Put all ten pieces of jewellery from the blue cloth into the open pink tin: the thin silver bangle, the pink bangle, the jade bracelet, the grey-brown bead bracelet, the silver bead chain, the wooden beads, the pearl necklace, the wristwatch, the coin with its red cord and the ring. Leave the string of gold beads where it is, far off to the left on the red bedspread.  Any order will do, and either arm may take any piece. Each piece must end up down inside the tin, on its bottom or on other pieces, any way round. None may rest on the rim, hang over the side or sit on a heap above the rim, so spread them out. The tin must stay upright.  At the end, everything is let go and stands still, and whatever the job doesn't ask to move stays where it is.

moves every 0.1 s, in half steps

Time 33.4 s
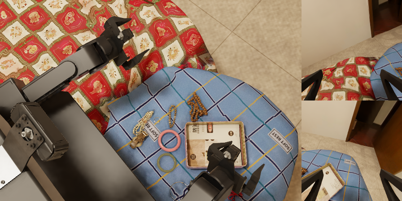C571 R565746296571538559570472434100e486738204 L495742383573535558549531419099e389738326

L503500500e502500501
L511500496497502497500e505500507
L524502489492504494500e508500512
L538504479486508489500e516500518
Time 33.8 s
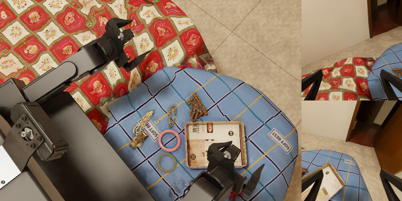C571 R565746296571538559570472434100e486738204 L497742381575536555549526417099e389738326

L550506476482510488500e524500524
L557508477480508487500e530500529
L565512470477510487500e535498533
L571516462474512487500e538498536
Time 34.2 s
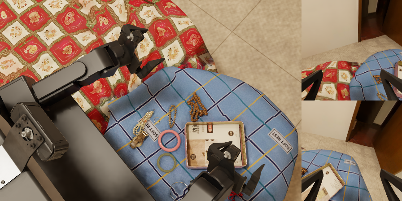C571 R565746296571538559570472434100e486738204 L508743375582535544546505411099e395738331

L571518459472512487500e541496538
L573522456468512489500e544494541
L572528455465512492500e547490543
L570532454464512497500e551488546
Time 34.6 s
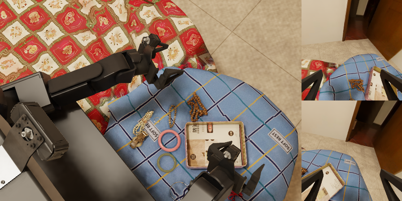C571 R565746296571538559570472434100e486738204 L522747364589537528538476411099e404737337

L565538454464510500500e552486547
L559544455466508504500e551482548
L552552454466508511500e552478550
L545556457466506514500e554476548
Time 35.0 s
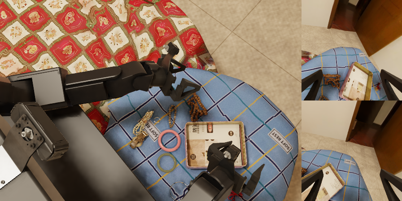C571 R565746296571538559570472434100e486738204 L534754352589544510534450420099e414734345

L538560462469504516500e552474547
L528566466470502522500e552470547
L518572474472500526500e551468546
L509570482476500527500e550466543
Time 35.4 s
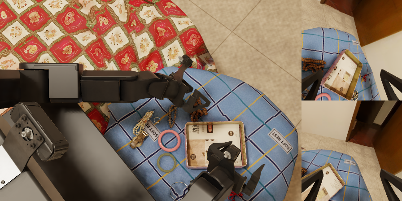C571 R565746296571538559570472434100e486738204 L540766342583556495540435435099e425729352

L500572490481498531500e549464542
L491574498484496533500e546464539
L483572505487494533500e544462538
L479566514488492534500e541462535
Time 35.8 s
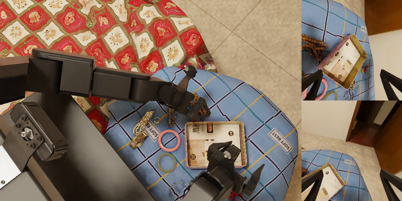C571 R565746296571538559570472434100e486738204 L539778336569571486555435448099e434723358

L471562523491492534500e538462533
L471556530493490531500e535462530
L466552537496490530500e532464528
L465546541499490530500e528466525
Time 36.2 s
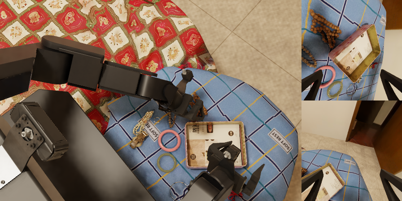C571 R565746296571538559570472434100e486738204 L533788336554582481571444457099e441717363

L466536542502490527500e525468523
L470528540501490521500e522470520
L474524538502492517500e516474518
L476520540505494517500e513480513
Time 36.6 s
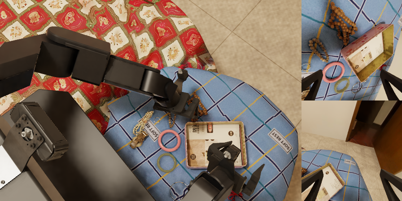C571 R565746296571538559570472434100e486738204 L529794339543588482580453462099e445713365

L480514538504494514500e508484512
L489506530502494507500e505486509
L493504525503496503500e504490508
L494504523
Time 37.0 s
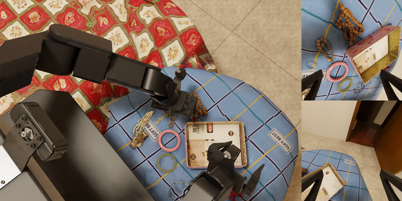C571 R565746296571538559570472434100e486738204 L527795340540590482582456464099e446712366

L493504525
L496502525
L496500525
L498500519
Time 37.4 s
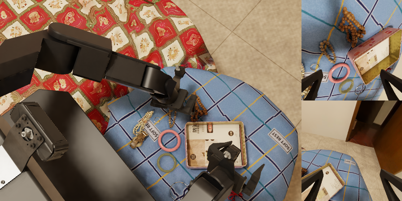C571 R565746296571538559570472434100e486738204 L527795342540590483583457464099e446711367

L498500509
hold
hold
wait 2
L507500495498496499460
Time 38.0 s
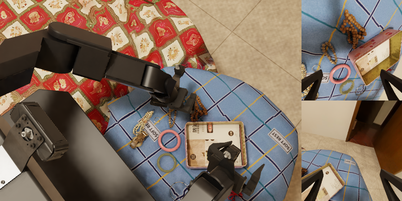C571 R565746296571538559570472434100e486738204 L527795343540590484583457464099e446711367

L510500490497490495460
L517500488493480489460e474542472
L518504487490474484460e461556459
L512536469483470483476
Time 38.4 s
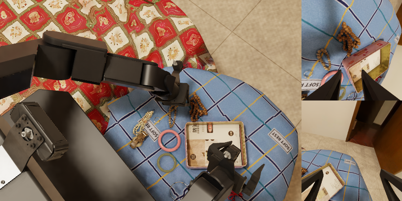C571 R565746296571538559570472434100e486738204 L531794346550586489583449478028e442716363

L514556470484472485491
L508564486489476491500
L499566492493482497500e503536446
L502558491494490501500e517526450
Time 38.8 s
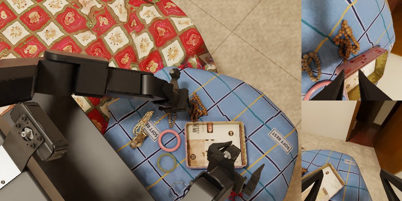C571 R565746296571538559570472434100e486738204 L534803345559580492580441491023e442723355

L509552482492494504500
L510532485
L502514494
L506498502
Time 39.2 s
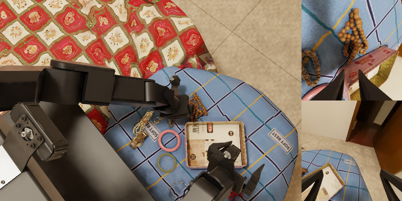C571 R565746296571538559570472434100e486738204 L535809341557581490581442494023e446724350

L504498501
hold
hold
hold
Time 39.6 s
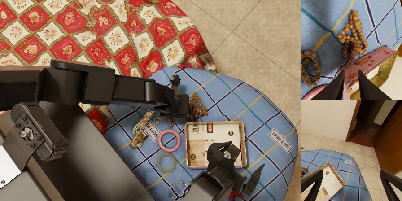C571 R565746296571538559570472434100e486738204 L535809342557581491581442494023e446724350

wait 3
L500502500503500500500
L500504503506500499500
L503510500
L504514495503502500500
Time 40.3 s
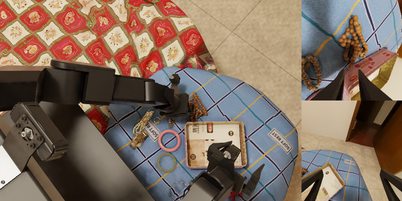C571 R565746296571538559570472434100e486738204 L535810343558581493581441493023e446724349

L509514492
L512512492
L512510494
L509512495
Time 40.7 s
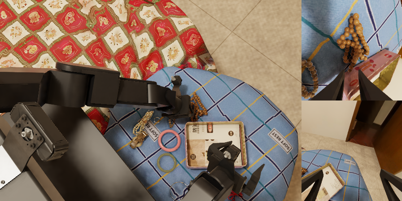C571 R565746296571538559570472434100e486738204 L537812343559581493580441492023e450723347

L508514496
L507512495
L507510495
L508510496
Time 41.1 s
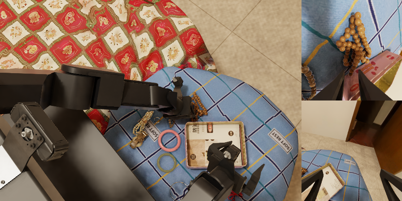C571 R565746296571538559570472434100e486738204 L538814343559581493580441492023e454722345

L508510496
L508510493
L505508494
L503506497
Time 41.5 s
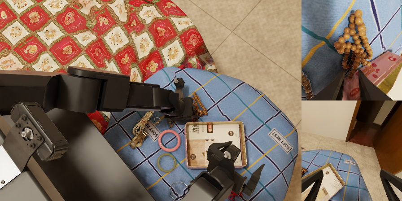C571 R565746296571538559570472434100e486738204 L539816342558581493581441493023e458721343

hold
hold
L505498494
L505498494
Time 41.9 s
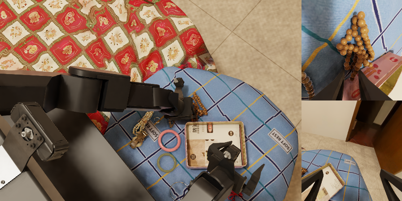C571 R565746296571538559570472434100e486738204 L539817343558581493581442492023e459721343

L505498494
L503498497
hold
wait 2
L500500500500500500494
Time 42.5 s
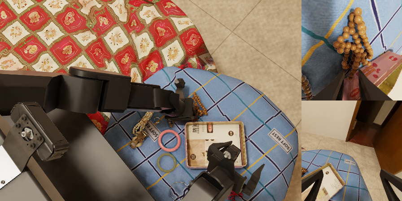C571 R565746296571538559570472434100e486738204 L539816342558581493581442492023e459721342

L499500502500500500494
L499500502500500500489
L500500500500500500491
L500502500500500500492
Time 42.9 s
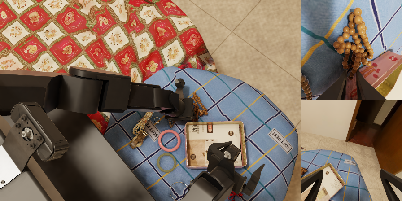C571 R565746296571538559570472434100e486738204 L539816342558581493581441492015e459721342

L500502500500500500495
L500500500500500500495
L500500500502500501504
hold
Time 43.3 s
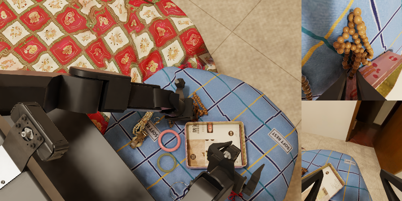C571 R565746296571538559570472434100e486738204 L539816342558581493581442491015e459721342

hold
hold
L493492502
L485486506
L485472509
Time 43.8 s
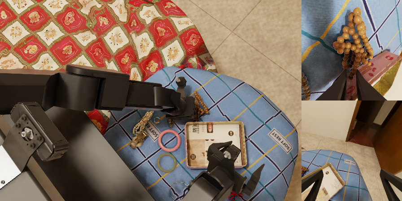C571 R565746296571538559570472434100e486738204 L539814343557582494581443490015e456721345

L478474505
L491480492
L505486484495502493500
L503496487
